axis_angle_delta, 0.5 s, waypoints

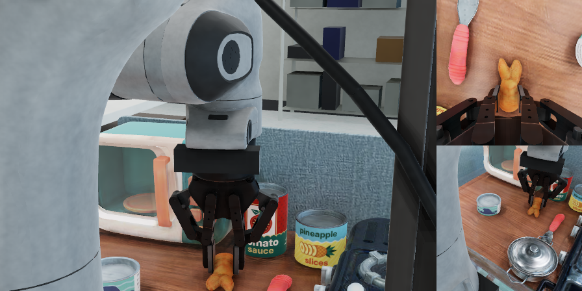R 345 -11 23, 0 -1 -100, -27 96 0, 23. Camera -272 -252 332, 90 36 -24, 37 -93 0

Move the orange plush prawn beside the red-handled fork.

position: -0.1 0.1 0.3; rotation: 0.97 0.08 -0.23 0.4; gripper: 0.0
